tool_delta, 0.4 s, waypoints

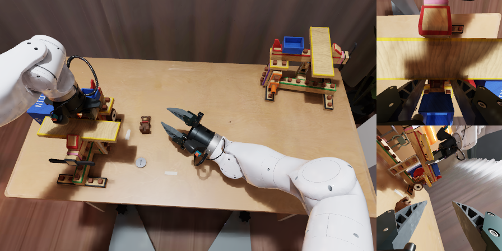R -67 691 397, -85 -15 51, 37 -85 37, 55. L -306 657 376, 0 100 4, -100 0 9, 49. Camera 829, 0 88 47, 100 0 0

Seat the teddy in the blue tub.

R502479508490481521509 L497501458500499500501
